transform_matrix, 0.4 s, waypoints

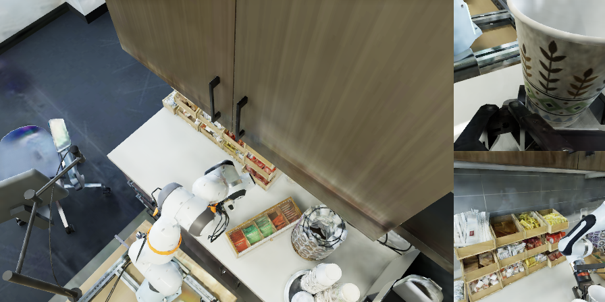R 302 100 15, -78 43 -46, 47 88 2, 68. Camera -15 -375 1722, 35 29 -89, 64 -77 0
matrix: -0.410 0.475 -0.779 0.302 0.205 0.880 0.428 0.100 0.889 0.016 -0.458 0.015; gripper: 0.068

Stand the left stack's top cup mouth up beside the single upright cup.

matrix: -0.413 0.505 -0.758 0.310 0.221 0.863 0.455 0.105 0.884 0.021 -0.468 0.025
